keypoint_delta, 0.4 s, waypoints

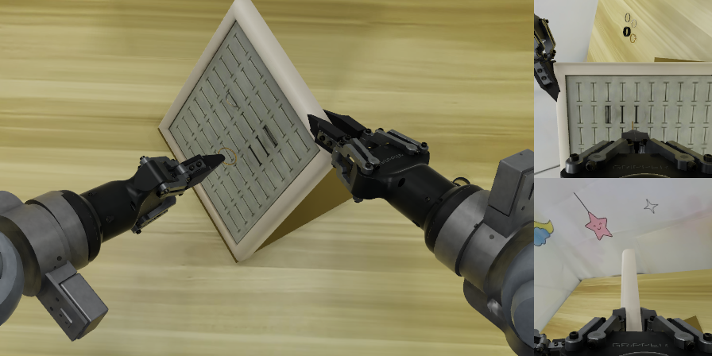R 48 797 315, -64 37 68, 75 51 43, 16. L -51 849 286, 68 52 52, -44 85 -28, 1. Camera 1000, 0 95 30, 100 0 0

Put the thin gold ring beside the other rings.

R500500500512508507488492493 L528488443502500497498508495
